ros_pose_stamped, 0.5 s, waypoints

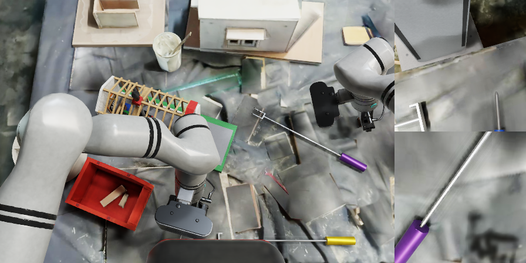R 422 -396 31, 5 -38 -92, 99 12 0, 19. L 193 32 13, -25 7 -97, 28 96 -1, 21. Camera 108 2 853, 32 1 -95, 0 -100 -1
right_pose: {position: {x: 0.4220, y: -0.3955, z: 0.0306}, orientation: {x: 0.652, y: 0.732, z: -0.130, w: 0.146}}
right_gripper: {position: 0.0188}
left_pose: {position: {x: 0.1934, y: 0.0322, z: 0.0132}, orientation: {x: -0.139, y: -0.981, z: -0.015, w: 0.131}}
left_gripper: {position: 0.0212}

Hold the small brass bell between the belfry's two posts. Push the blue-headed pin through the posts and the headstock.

right_pose: {position: {x: 0.4221, y: -0.3955, z: 0.0307}, orientation: {x: 0.652, y: 0.732, z: -0.130, w: 0.146}}
right_gripper: {position: 0.0190}
left_pose: {position: {x: 0.1940, y: 0.0322, z: 0.0135}, orientation: {x: -0.140, y: -0.981, z: -0.015, w: 0.131}}
left_gripper: {position: 0.0146}
